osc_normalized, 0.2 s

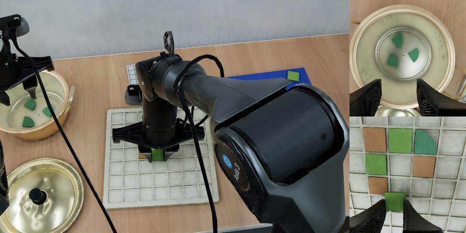R 259 -5 33, -10 7 -99, -5 -100 -7, 24. L 372 245 117, 10 3 -99, 23 -97 0, 44. Camera -31 -5 655, 51 -6 -86, -11 -99 0

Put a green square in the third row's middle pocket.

[0.003, 0.001, -0.001, 0.000, 0.000, 0.000, 0.64, 0.000, 0.000, 0.000, 0.000, 0.000, 0.000, 0.11]
